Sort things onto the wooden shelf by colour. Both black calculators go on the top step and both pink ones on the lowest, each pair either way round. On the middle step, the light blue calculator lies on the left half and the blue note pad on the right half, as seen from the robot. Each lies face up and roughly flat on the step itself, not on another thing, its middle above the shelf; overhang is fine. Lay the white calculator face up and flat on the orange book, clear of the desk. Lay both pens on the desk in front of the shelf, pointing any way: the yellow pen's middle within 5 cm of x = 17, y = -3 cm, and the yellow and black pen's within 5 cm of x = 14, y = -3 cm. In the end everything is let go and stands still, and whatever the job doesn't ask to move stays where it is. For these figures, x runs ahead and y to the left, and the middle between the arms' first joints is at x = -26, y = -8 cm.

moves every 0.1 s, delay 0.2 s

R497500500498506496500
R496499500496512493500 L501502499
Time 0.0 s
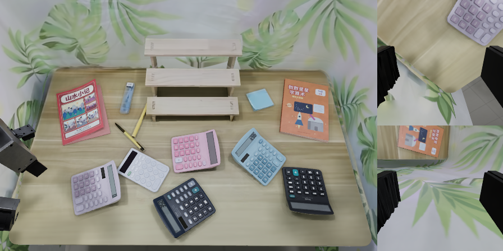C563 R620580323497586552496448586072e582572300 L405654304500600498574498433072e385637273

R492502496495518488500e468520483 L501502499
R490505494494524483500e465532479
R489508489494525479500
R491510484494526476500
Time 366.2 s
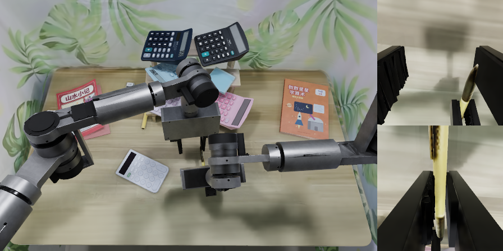C563 R512686306494593536401499488009e585608293 L502683323503599486599498511056e439604298

R499502498 L498501504
R500502497501500500492 L498500504
R500502498502500500492 L497500504
R499502498 L497500503
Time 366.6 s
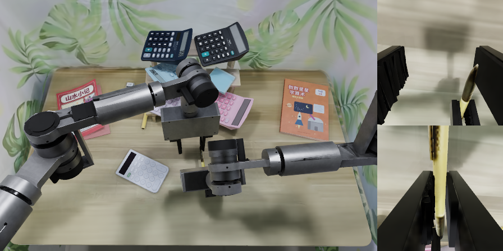C563 R512686307494592539401498487009e585608293 L502684323503599485599499512056e440604298

R500501497 L498500503
R500501497 L498501504
R500501498 L498501503
R500500498 L498500503
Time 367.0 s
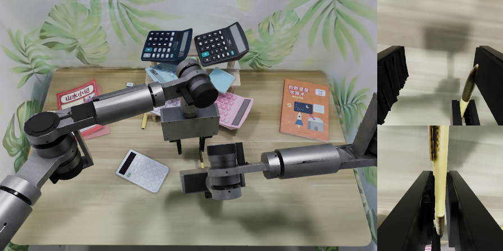C563 R512687306493591540401498488009e585608293 L502684323503599485599499512056e439604298

R499500497 L497500504
R500501498 L498500503
R500501498 L498500503
R500500497 L498501504
R500500497 L498501504
R500501497 L497500503
R500500498 L497500503
R499500498 L498500504
R500501497 L498500504
R500501497 L498500503
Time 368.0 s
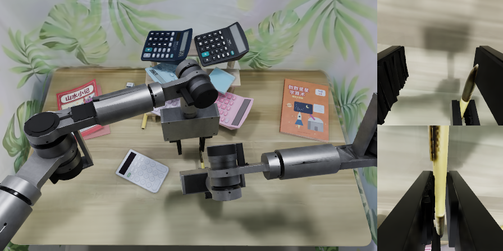C563 R512687306493591540401498487009e585608293 L502684323503599485599499512056e439604298

R500500497 L498500503
R499500495 L498500504
R499501495 L497501504
R499501495 L497501504
R498501494 L498500503
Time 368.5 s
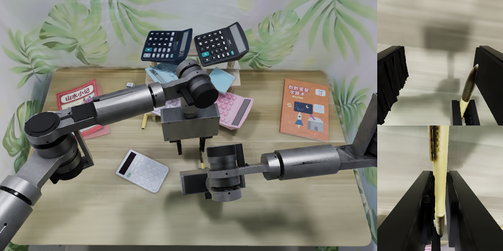C563 R512687306494591541401498488009e584608293 L502684323503599485599499512056e439604298

R498501494 L498500504
R498501494 L497500504
R498501494 L498500504
R498501494 L498500505
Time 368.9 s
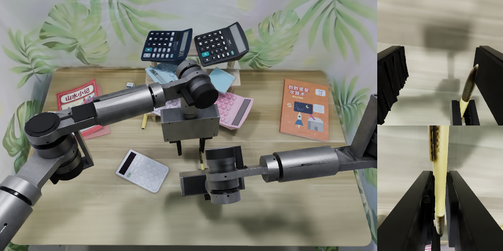C563 R511687306494591541401499488009e584609292 L502685322503599485599499511056e439605298

R498501494 L498500505
R498501493 L497500504
R498501493 L498500504
R498501493 L498500505
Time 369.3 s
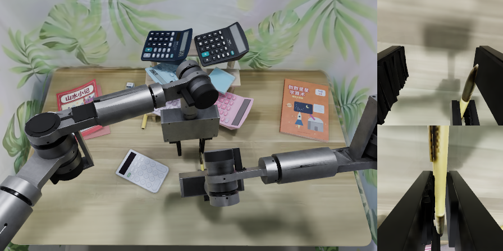C563 R511687305494591542401499489009e583609292 L502685322502599484599499510056e440605298

R498501493 L497500506
R499501493 L497499506
R499501493 L497499507502498501500
R499501494 L497500507502498501500
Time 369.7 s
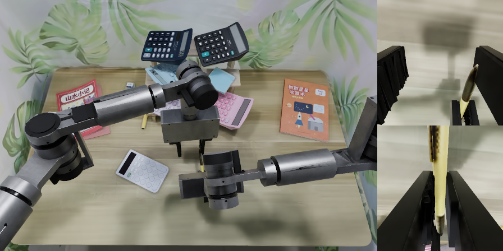C563 R511687304495591542401499489009e583609291 L502685321502599483599499510056e439605298

R500501494 L497500508502498501500
R500501493 L497499508503498501500
R499501493 L496499509503498501500
R499501494 L495500511503498501500
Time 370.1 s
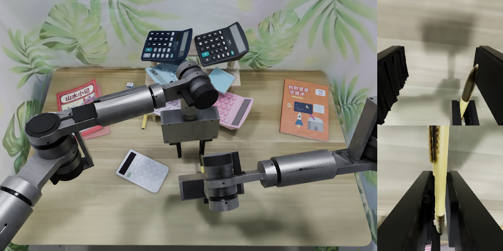C563 R511687304495591542401499489009e582609291 L502685321503598482599499510056e439605298

R499501494 L496500510503498501500
R499501493 L496499510503498501500
R499501493 L496499511504498502500
R499502493 L496500512504498502500
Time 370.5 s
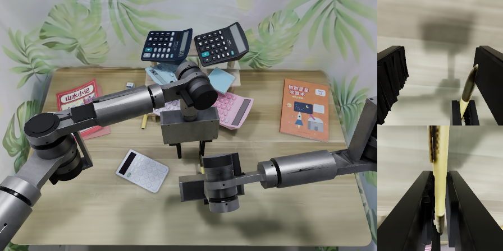C563 R511687303495590542401499489009e582609291 L502685320503598482599499510056e439605298

R499501493 L495499513504498502500
R500501493 L495499512504498502500
R499501493 L495499513504498501500
R499501494 L495499514505498502500
